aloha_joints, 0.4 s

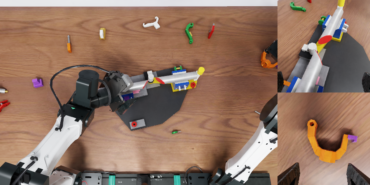R joints -29 131 111 -46 1 19, 475 -518 94, 36 -22 -91, -72 -68 -12, 55. L joints -16 78 37 3 36 23, 314 54 151, 45 -74 -50, -86 -51 0, 92. Camera 41 24 908, 32 0 -95, 0 -100 0
[-0.286, 1.365, 0.651, 0.057, 0.631, 0.409, 0.97, -0.501, 2.278, 1.939, -0.805, 0.013, 0.330, 0.58]

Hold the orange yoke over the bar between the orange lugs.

[-0.286, 1.365, 0.651, 0.056, 0.626, 0.409, 0.98, -0.523, 2.376, 2.034, -0.859, 0.106, 0.388, 0.58]
